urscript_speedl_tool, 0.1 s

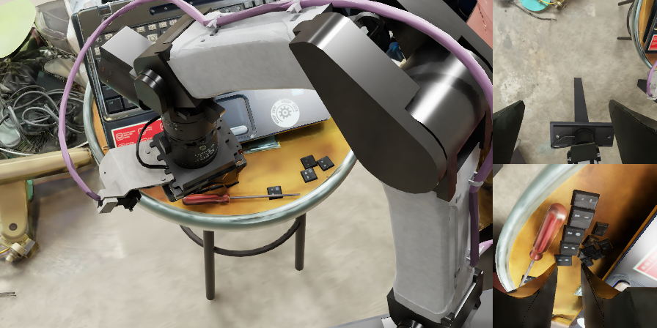R -27 695 385, 0 100 0, -49 0 87, 23. L -359 396 323, -12 88 46, 97 0 26, 87. Camera 713, 0 87 50, 100 0 0

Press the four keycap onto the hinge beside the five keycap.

speedl(in_tool([0.006, 0.003, -0.008, -0.04, 0.01, -0.01]), a=5) # right
rq_move(191) # right
speedl(in_tool([0.000, 0.000, 0.000, 0.00, 0.00, 0.00]), a=5) # left
rq_move(0) # left
